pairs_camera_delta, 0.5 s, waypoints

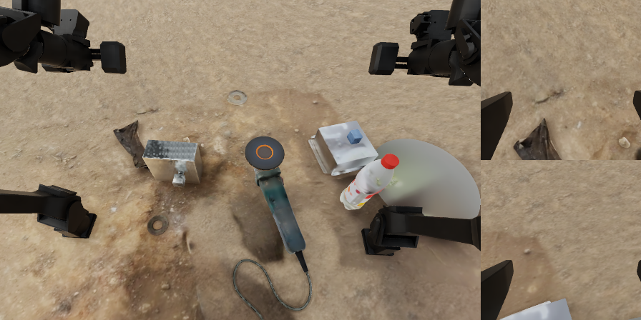R 370 -227 576, 3 -31 95, 100 5 -2, 86. L -329 -235 602, 15 -20 97, 99 7 -14, 86. Camera 659, 0 -52 -85

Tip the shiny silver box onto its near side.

R: position x=+0 y=+0 z=+0 rotation rx=+0.1 ry=+0.0 rz=+0.0 | L: position x=-67 y=-36 z=-11 rotation rx=+7.5 ry=-5.3 rz=-2.3 grip=-1
